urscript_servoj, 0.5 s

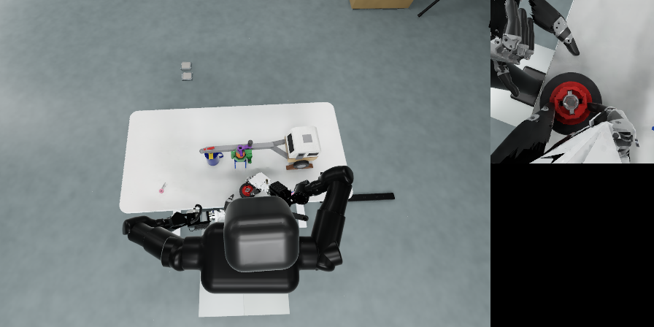R joints 88 -18 -33 116 -60 -34 -38, 290 -6 69, -18 47 -86, 93 37 1, 38, tips -17 114 200, -17 169 214, -29 117 165, -49 121 160, -70 124 156. L joints -25 39 -5 -103 -123 7 22, 238 25 51, 74 -44 -51, -51 -86 0, 91, tips 16 76 203, 16 194 201, 30 114 158, 51 119 153, 72 125 149. Camera 2 26 1207, 35 -1 -94, 0 -100 1
servoj([1.5381, -0.3139, -0.5696, 2.0229, -1.0458, -0.5893, -0.6643]) # right
rq_move(155) # right
set_thumb([-0.017, 0.114, 0.200]) # right
set_index([-0.017, 0.169, 0.214]) # right
set_middle([-0.029, 0.117, 0.165]) # right
set_ring([-0.049, 0.121, 0.160]) # right
set_little([-0.070, 0.124, 0.156]) # right
servoj([-0.4430, 0.6732, -0.0800, -1.8026, -2.1508, 0.1211, 0.3905]) # left
rq_move(24) # left
set_thumb([0.016, 0.076, 0.203]) # left
set_index([0.016, 0.194, 0.201]) # left
set_middle([0.030, 0.114, 0.158]) # left
set_ring([0.051, 0.119, 0.153]) # left
set_little([0.072, 0.125, 0.149]) # left

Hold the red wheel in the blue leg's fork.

servoj([1.5300, -0.3570, -0.5779, 2.0312, -1.0798, -0.6183, -0.6117]) # right
rq_move(255) # right
servoj([-0.4430, 0.6748, -0.0819, -1.8080, -2.1472, 0.1177, 0.3939]) # left
rq_move(14) # left
set_index([0.016, 0.193, 0.201]) # left
set_middle([0.030, 0.114, 0.157]) # left
